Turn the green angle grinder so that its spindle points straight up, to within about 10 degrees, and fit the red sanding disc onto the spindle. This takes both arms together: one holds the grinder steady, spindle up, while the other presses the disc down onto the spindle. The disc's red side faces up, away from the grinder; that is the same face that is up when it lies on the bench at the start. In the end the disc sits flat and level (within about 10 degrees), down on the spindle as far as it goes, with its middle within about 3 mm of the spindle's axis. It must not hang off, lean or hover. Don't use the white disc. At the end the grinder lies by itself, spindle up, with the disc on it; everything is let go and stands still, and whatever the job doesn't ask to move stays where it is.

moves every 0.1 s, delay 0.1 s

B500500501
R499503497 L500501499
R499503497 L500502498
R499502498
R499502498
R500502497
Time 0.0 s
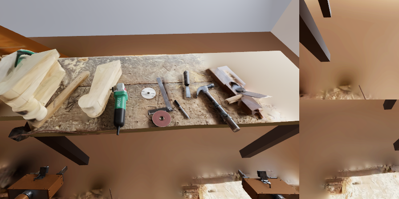C552 R616687285502571570600499498084e619610152 L386686291503569572600498498084e383614157 E500553

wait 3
R487494502504495496495 L512492508
R475488505507490492495 L523484516
R462482507510486488490 L535475526499500499500e505522521
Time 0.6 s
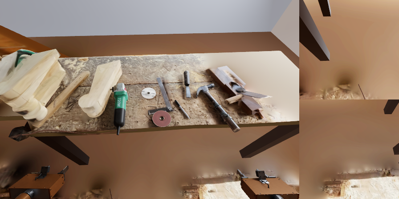C552 R612685285502568573600495502081e619609152 L389685293503570571600498498084e385616159 E500553

R454478509513482485490 L543470531e502529531
R450477509515481484490 L545467533499501499500
R451477509515481484490 L545468533
R450477509514481485490 L546467534499500499500
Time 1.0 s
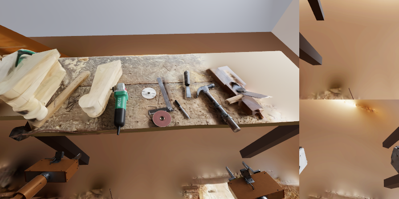C552 R593676289495553585592470524066e615609150 L406673305504572570600497498084e390627171 E500553

R451476509514481484490 L547468533e515536559
R452477509514481484490 L547467534499500498500e509534567
R453478509514481484490 L544467534
R459481509514481484493 L546466535499500499500
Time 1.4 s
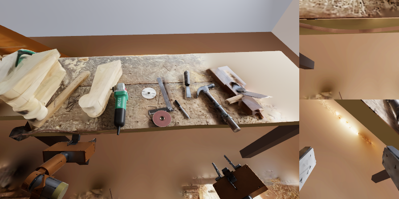C552 R573666293481538591573443539051e617612153 L425660317504573568600496498084e400640195 E500553

R465483508514481485500 L547467534e530517575
R467484507515481484500 L542472529491500494500e526512591
R467485507515481484500 L535478524482501491500
R467485508514481484500 L532479522480500489500
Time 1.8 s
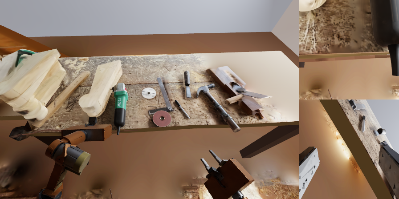C552 R557659297464526590545420541047e627619162 L443650329508581559600491499084e414646226 E500553

R466484508515480484500 L530482520480500489500e522486586
R466484508515480484500 L521487515485500492500e510487564
R467484508515481484500 L515489512490500494500
R469484507514482485500 L507495505495500497500
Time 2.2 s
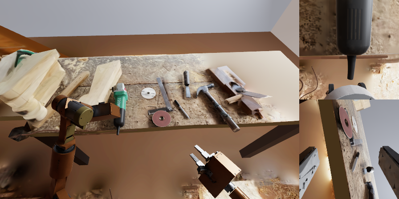C552 R543653300444519581513406531047e644627183 L453644335519591537597478504084e423642257 E500553

R471486507513483486500 L503497502e484501514
R479489506510487489500 Le475503513
R485492505507491492500e512504541 L497501501
R492497502503495496500e503502516 L497500501
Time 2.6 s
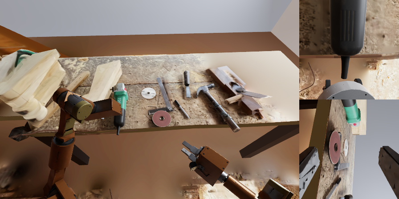C552 R532647302431518571489402515047e656632209 L455643336521592534597476505084e420641263 E500553

R498499501 L500500500e494500504
Le492501505
hold
hold
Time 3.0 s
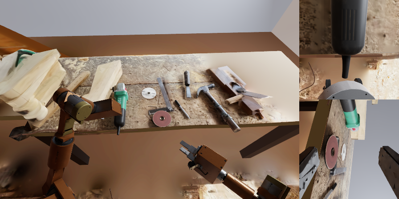C552 R530646302430518569487402513047e657633212 L455643336521592534597476504084e419642264 E500553

hold
B505500500
B509500500
B514500500
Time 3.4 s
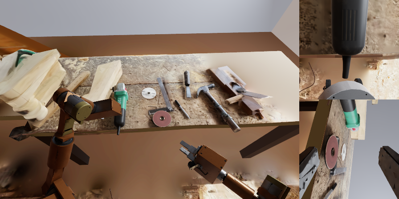C552 R531646303430518569487402513047e657633213 L455643337521592534597476504084e419642264 E500553

B517500500
B519500500
B519500500
B519500500
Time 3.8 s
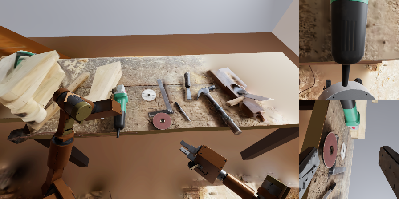C552 R532647303429518568487402513047e659633214 L456644336520592534597476506084e420643263 E500553

B519500500
B518500500
B518500500
B518500500
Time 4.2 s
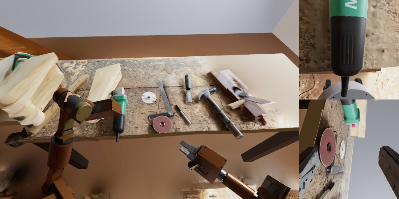C553 R532646302429518568487402513047e659632214 L456643335520592534597476506084e421641262 E500553

B518500500
B519500500
B519500500
B519500500
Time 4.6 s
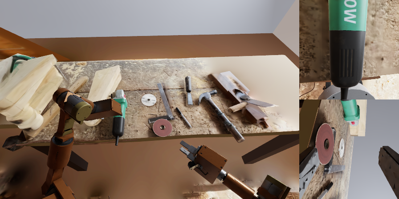C553 R532648301428518567487402513047e659634213 L455644334520592534597476506084e420643260 E500553

B519500500
B518500500
B518500500
B513500500
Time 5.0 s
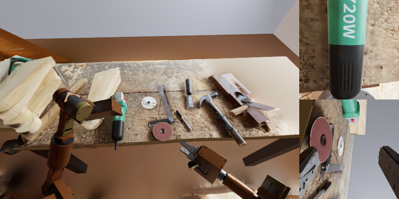C552 R533643302429518568487402513047e660629213 L456640334520592534597476506084e421639261 E500553

B509500500
hold
hold
hold
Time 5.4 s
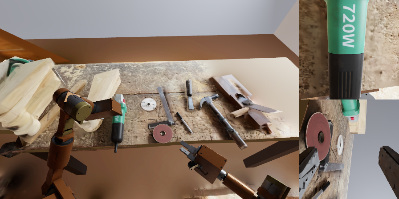C553 R533644300429518568487402513047e660630212 L457640333520592534597476506084e422639260 E500553

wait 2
R499507505501500501495 L500507504
R497513510501500501495 L501513508500501500500
R496520514501499501490 L501520512499502500500e473504507
R495523518501499501490 L501525514499503500500e466504510
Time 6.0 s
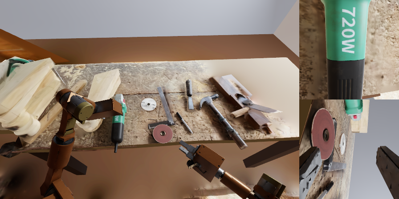C553 R533648303429517568488402512041e659631213 L458644335521592534597476505084e420639260 E500553

R495526520501499501490 L499521512
R493525519501498501490 L500514508
R495519515501499501494 L500506504e482499508
R497511510 Le479499511
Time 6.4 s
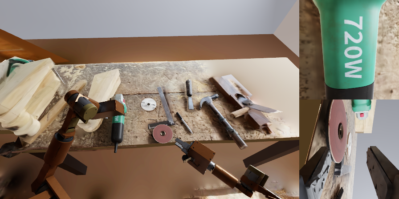C553 R531658311427515567489401510027e656634218 L458651340522592533597476503084e411640262 E500553

R498505504
R499502501
hold
hold
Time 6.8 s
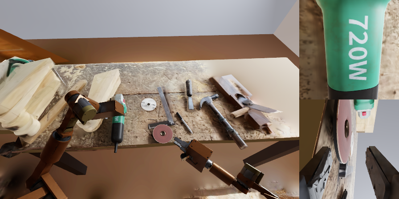C553 R531660313427515567489401510026e653635218 L458652340521592532597476503084e406640264 E500553

hold
R496503501503499503500 L502504502
R492506502505499505500 L504509504
R493507502504500504500 L505514505
R495504502503500504500 L504516506e484500504
R495502504 L503517505e482499506
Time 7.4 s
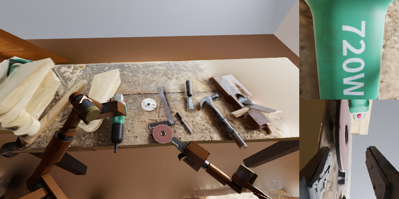C553 R528662314426506567495400504026e648637216 L460655342522592533597476503084e406640264 E500553

R494501505 L501517506
R494500506 L502513504
R493500506 L502508503
R493500506 L501504501e491498505
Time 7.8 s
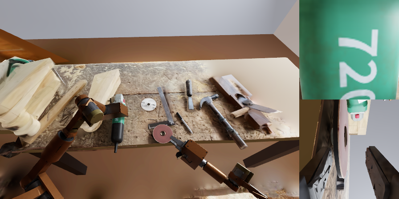C553 R526662316426505567496400503026e645639216 L461661344522592533597476503084e401640265 E500553

R494500505 Le490498506
R497500503
hold
hold
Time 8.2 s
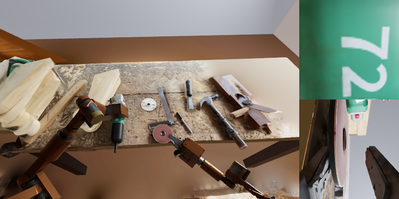C553 R524662317426505567496400503026e644640218 L461662344522592532597476503084e399640266 E500553

hold
R500501500500500500495 L500500500500500500460
R500501500500500500495 L500500500500500500460
R500500500500500500490 L500500500500500500460
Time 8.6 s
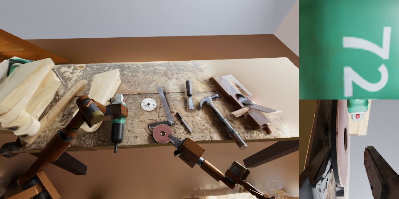C553 R524662317426505567496400503023e644640218 L461662344521592532597476503069e399640266 E500553

R500500500500500500490 L501500500500501500460
R500500500500500500492 L500500500500500500460
R500500500500500500493
R500500500500500500495
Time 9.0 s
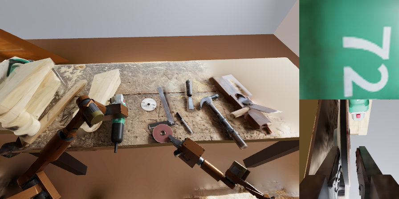C553 R524663317426505567496400503008e644640218 L461662344521592532597476503069e399640266 E500553

R500500500500500500495
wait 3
R500500500500500500505
hold
R500499500 L501496500500502505490
R500497500 L502492499500503509490
